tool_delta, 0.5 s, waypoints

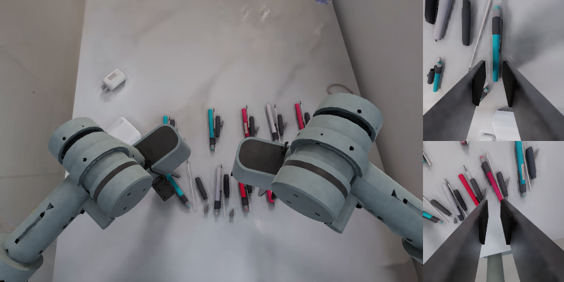R 117 510 92, 0 100 -1, 97 0 -25, 18. L -82 555 127, 16 98 11, -79 19 -58, 26. Camera 580, 2 94 35, 100 -2 0

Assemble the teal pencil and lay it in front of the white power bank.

R500500500500500500499 L501502507499500500499
